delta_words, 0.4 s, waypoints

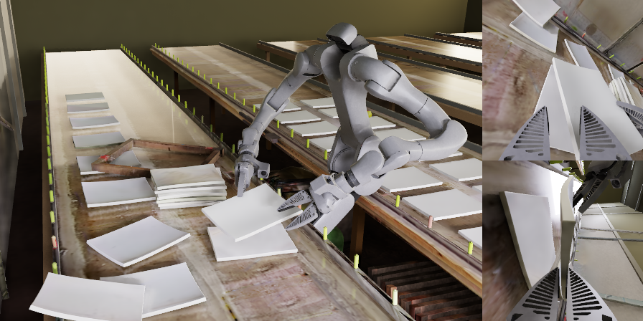R -3 761 1705, -10 22 -97, -3 -98 -22, 13. L 145 754 1520, -79 60 12, -32 -57 76, 61. Camera 875, 0 34 94, 100 0 0

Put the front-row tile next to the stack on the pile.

R left 13 up 71 away 17 tipaway 0 close 13 L left 3 up 14 near 5 tipnear 1 close 1
